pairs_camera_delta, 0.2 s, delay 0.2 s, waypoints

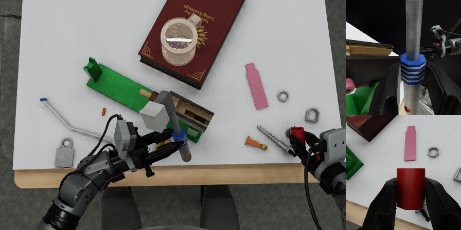R 271 47 840, -38 -62 69, 92 -24 30, 28. L 6 45 766, 93 -37 3, 31 71 -63, 25. Camera 952, 0 -18 -98

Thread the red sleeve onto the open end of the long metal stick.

R: position x=-55 y=-40 z=-49 rotation rx=+17.4 ry=-13.2 rz=-15.4 grip=-28 | L: position x=-1 y=+1 z=+0 rotation rx=+0.6 ry=+0.1 rz=+0.4 grip=-25
